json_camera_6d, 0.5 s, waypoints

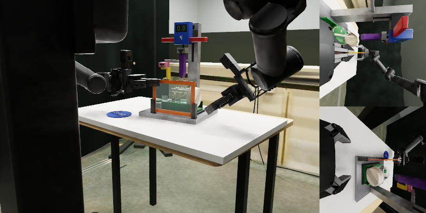R 179 11 977, -68 51 53, 52 -18 83, 99. L -11 -92 1078, 85 9 -52, -53 17 -83, 4. Camera 276, 0 -98 -21
{"right": {"position": [0.179, 0.011, 0.977], "rotation": [-0.520, -0.841, 0.148, 0.522, -0.176, 0.834], "gripper": 0.099}, "left": {"position": [-0.011, -0.092, 1.078], "rotation": [-0.011, -0.982, -0.188, -0.528, 0.165, -0.833], "gripper": 0.004}}

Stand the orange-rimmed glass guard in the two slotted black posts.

{"right": {"position": [0.179, 0.011, 0.977], "rotation": [-0.519, -0.842, 0.148, 0.523, -0.175, 0.834], "gripper": 0.098}, "left": {"position": [-0.009, -0.086, 1.078], "rotation": [-0.015, -0.982, -0.188, -0.530, 0.168, -0.831], "gripper": 0.000}}
